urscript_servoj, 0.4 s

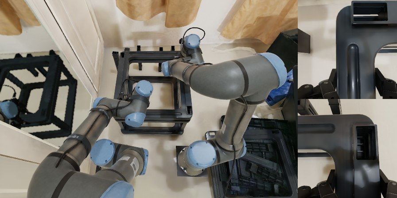R joints -74 -110 -114 -27 84 15, 628 -199 329, 35 0 -94, 0 -100 0, 62. L joints -100 -68 -146 -59 108 -102, 240 125 329, 1 31 -95, 100 1 1, 57. Camera -145 -7 1245, 47 3 -88, 2 -100 -2
servoj([-1.2839, -1.9111, -1.9908, -0.4636, 1.4738, 0.2566]) # right
rq_move(73) # right
servoj([-1.7514, -1.1844, -2.5495, -1.0299, 1.8849, -1.7753]) # left
rq_move(89) # left

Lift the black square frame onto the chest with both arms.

servoj([-1.2832, -1.9224, -1.9958, -0.4507, 1.4730, 0.2561]) # right
rq_move(188) # right
servoj([-1.7512, -1.2008, -2.5594, -1.0109, 1.8837, -1.7747]) # left
rq_move(207) # left
